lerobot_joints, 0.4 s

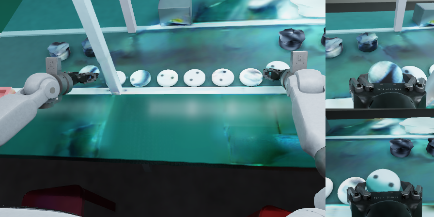R joints -21 50 -18 47 56 -23 -4, 763 -448 50, 79 2 -61, 2 -100 0, 85. L joints 27 -50 21 -69 -67 26 -18, 746 276 62, 79 -8 -61, -9 -100 1, 84. Camera 1 -200 855, 58 16 -80, 10 -99 -12
{"right_j1.pos": -21.1, "right_j2.pos": 50.4, "right_j3.pos": -17.7, "right_j4.pos": 47.4, "right_j5.pos": 55.8, "right_j6.pos": -22.8, "right_j7.pos": -3.7, "right_grip.pos": 84, "left_j1.pos": 27.4, "left_j2.pos": -50.2, "left_j3.pos": 21.1, "left_j4.pos": -68.8, "left_j5.pos": -67.2, "left_j6.pos": 26.2, "left_j7.pos": -18.1, "left_grip.pos": 82}

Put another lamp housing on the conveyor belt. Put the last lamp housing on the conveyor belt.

{"right_j1.pos": -17.7, "right_j2.pos": 56.9, "right_j3.pos": -20.4, "right_j4.pos": 30.6, "right_j5.pos": 52.9, "right_j6.pos": -15.7, "right_j7.pos": -10.1, "right_grip.pos": 68, "left_j1.pos": 25.0, "left_j2.pos": -56.5, "left_j3.pos": 23.8, "left_j4.pos": -53.4, "left_j5.pos": -63.3, "left_j6.pos": 20.6, "left_j7.pos": -11.8, "left_grip.pos": 68}
